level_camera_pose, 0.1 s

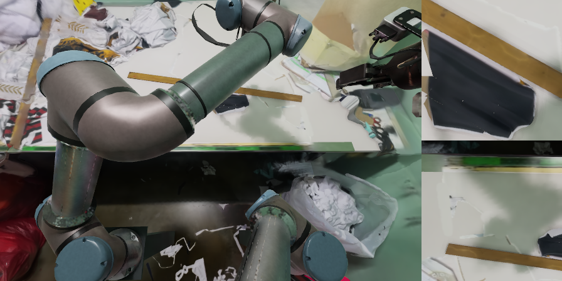R 354 337 308, -1 88 47, -100 -1 -2, 87. L 144 534 558, 0 100 0, 94 1 33, 88. Camera 771, 2 91 42, 100 -2 0
R588584327499588547400499498087 L536633389500600500594501533088

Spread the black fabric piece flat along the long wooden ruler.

R588584327499588547400499498088 L536633390500600500594500533088
